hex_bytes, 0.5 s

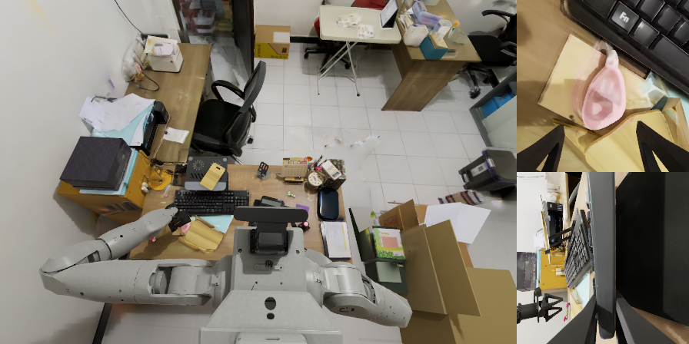R 90 1301 306, -61 36 70, 37 92 -16, 15. L -418 1293 326, -4 100 5, 85 0 53, 67. Camera 1361, 1 89 45, 100 -1 0

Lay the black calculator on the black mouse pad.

7FA8057FD7D47E08435668008118017FB7E380D3FD
